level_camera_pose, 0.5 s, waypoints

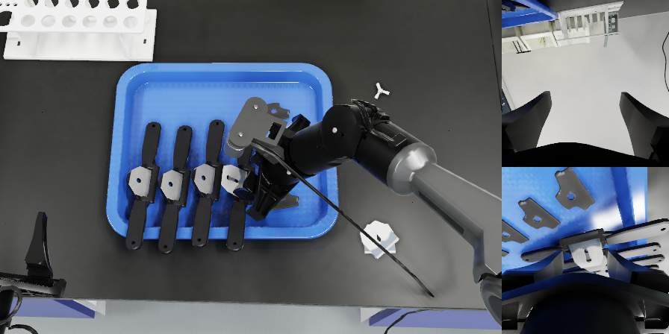R 3 787 283, -52 85 7, -41 -17 -90, 53. L -296 680 190, 10 3 99, -99 -12 10, 86. Camera 846, 0 94 35, 100 0 0
R501697321448585507459483410053 L426670297510503599401488510086

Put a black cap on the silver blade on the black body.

R506696322465591523425487435057
